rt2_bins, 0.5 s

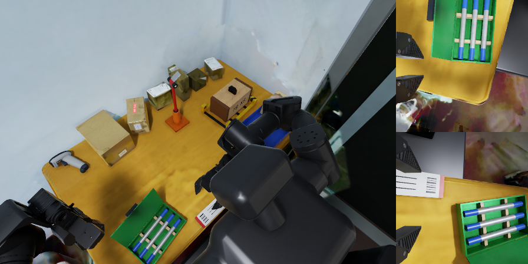R 204 -25 86, -3 45 -89, 100 7 0, 84. L 335 350 220, -8 -2 -100, -25 97 0, 27. Camera 21 188 1002, 41 -38 -83, -68 -73 0

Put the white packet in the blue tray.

0 113 90 121 117 127 120 54 128 128 128 128 128 128 192
